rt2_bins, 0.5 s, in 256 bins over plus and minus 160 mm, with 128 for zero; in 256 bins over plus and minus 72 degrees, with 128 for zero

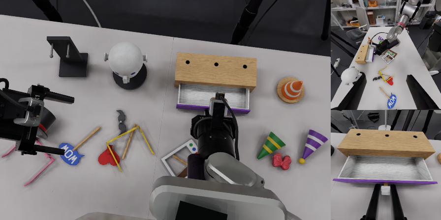R 355 -91 28, 76 4 -65, 5 -100 -1, 18. L 230 224 304, 2 -85 -52, -100 -2 -1, 88. Camera 129 11 934, 24 3 -97, 13 -99 0

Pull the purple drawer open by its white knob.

0 122 128 128 128 128 128 151 128 128 128 128 128 128 0
